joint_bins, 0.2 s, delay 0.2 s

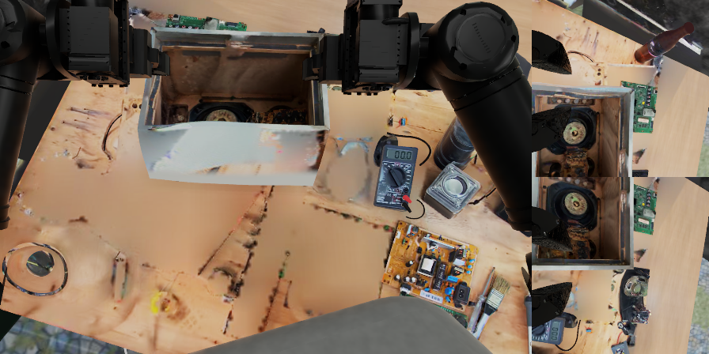R joints -50 -19 33 -80 -111 60 -81, 576 -104 284, 43 5 -90, -2 -100 -6, 40. L joints -51 20 -22 -74 111 77 87, 585 186 300, 43 3 -90, -3 -100 -5, 41. Camera 147 9 975, 36 -1 -93, -3 -100 0

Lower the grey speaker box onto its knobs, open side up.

done
